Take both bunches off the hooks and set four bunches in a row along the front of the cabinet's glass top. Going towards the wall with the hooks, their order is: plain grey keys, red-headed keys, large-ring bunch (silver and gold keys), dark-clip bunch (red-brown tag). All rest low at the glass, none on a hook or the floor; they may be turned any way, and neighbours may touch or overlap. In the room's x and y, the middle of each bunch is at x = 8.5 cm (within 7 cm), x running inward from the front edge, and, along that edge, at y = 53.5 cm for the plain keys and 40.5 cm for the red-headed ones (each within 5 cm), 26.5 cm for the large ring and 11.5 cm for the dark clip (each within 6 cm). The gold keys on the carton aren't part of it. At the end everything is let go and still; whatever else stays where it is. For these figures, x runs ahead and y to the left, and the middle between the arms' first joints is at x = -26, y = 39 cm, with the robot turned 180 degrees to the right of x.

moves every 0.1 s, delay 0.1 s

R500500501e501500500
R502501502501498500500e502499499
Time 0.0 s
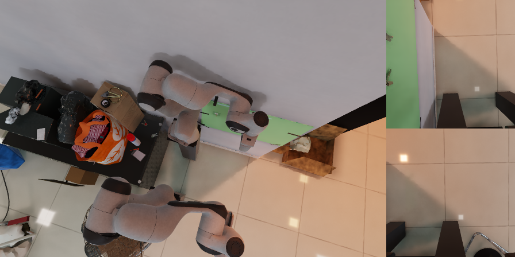C573 R532774197496600500471499404078e424684229 L568771317499600502471501404079e458685349

R504501505502496500500e505498499
R507502509504495500500e509496498
R510502511505494500500e513495497
R512503514506492501500e516494496
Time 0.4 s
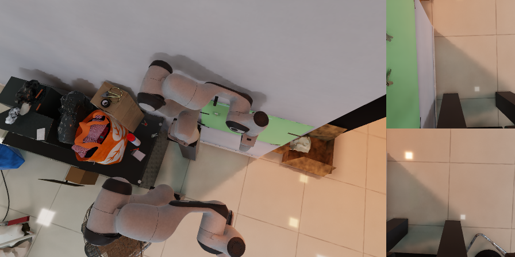C573 R534774199496600504476503403078e426684229 L568771317499600502471501404078e458685349

R514504516507490500500e518493495
R516504519509489500500e520493495
R517504521510488499500e521494495
R518505524510487499500e524494495
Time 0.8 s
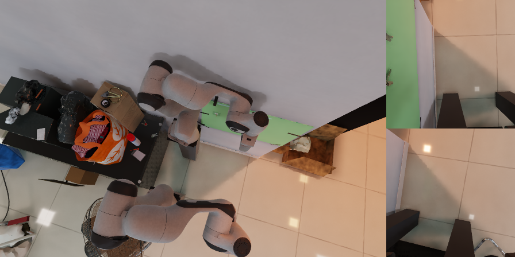C573 R539776206495599514491514401078e433681227 L568771317499600502471501404078e458685349

R519506527511486498500e525494495
R520507529512485498500e527495495
R522507531513484497500e530495495
R523507534514484496500e532496495
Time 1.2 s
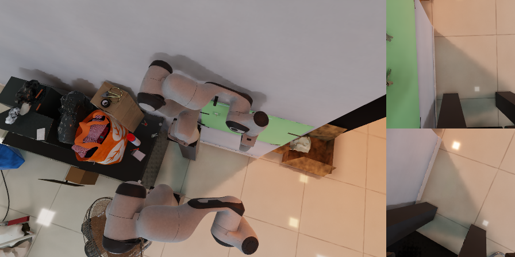C573 R547778218494596529513529405078e443679225 L568771317499600502471501404078e458685349

R523507536515484495500e532497496
R522508537515484494500e533499496
R523509539516485493500e534500496
R524509542517485492500e535501496
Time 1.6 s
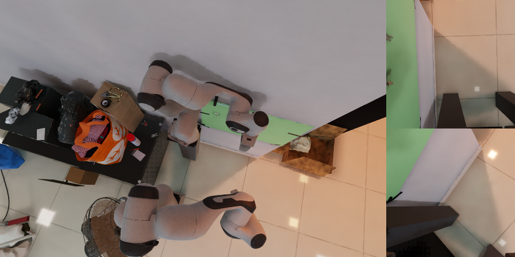C573 R556782233492588547538546420078e456678223 L568771317499600502471501404078e458685349

R524510542517485491500e536503497
R523510544517486490500e537505498
R522510545517487489500e536506499
R521510545517489488500e535508499
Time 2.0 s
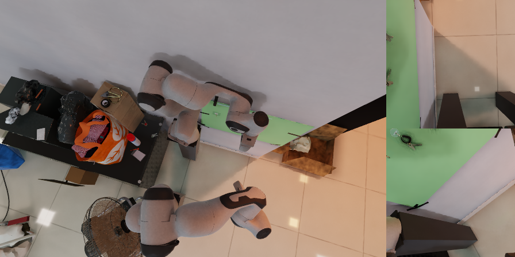C573 R565785251491575565561556443078e470680222 L568771317499600502471501404078e458685349

R522510545517490488500e536510500
R521510545518491487500e536512500
R520510545517492487500e536513501
R519511544517494486500e534514502
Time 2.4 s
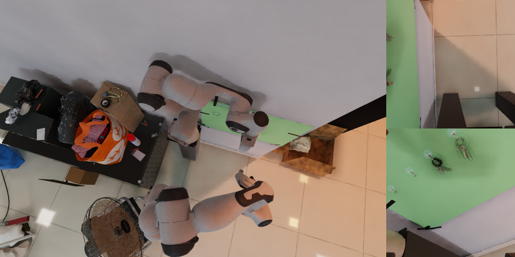C573 R573789270493559581578554468078e484684222 L568771317499600502471501404078e458685349

R518511543516496486500e532515503
R517511542516498486500e531517503
R516511540514499486500e529517503
R515511538513500486500e528518504
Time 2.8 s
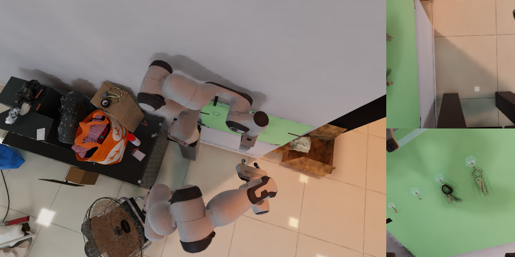C573 R580794288498540592590542484078e497690223 L568771317499600502471501404078e458685349

R514512537512502487500e527519505
R514512534512503487500e525520505
R513512532510504488500e523520505
R512511530509505489500e521520505
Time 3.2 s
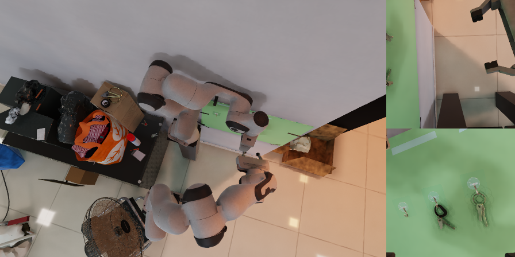C573 R585798302506523597596526488078e507698225 L568771317499600502471501404078e458685349

R510511528508505489500e519519506
R509512525507505490500e518519506
R509512522506506491500e516518505
R508511520505506492500e514517505
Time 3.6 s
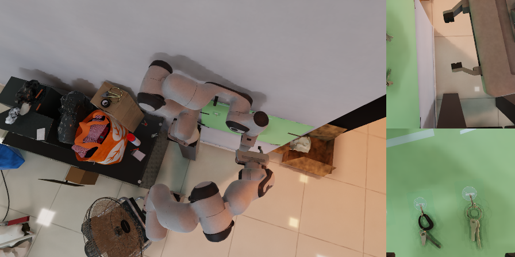C573 R589803313515511598598512483078e515705227 L568771317499600502471501404078e458685349

R507510518504506493500e512515505
R506509516503505494500e511514504
R505508513503505495500e509513503
R505508510502504496500e508511503
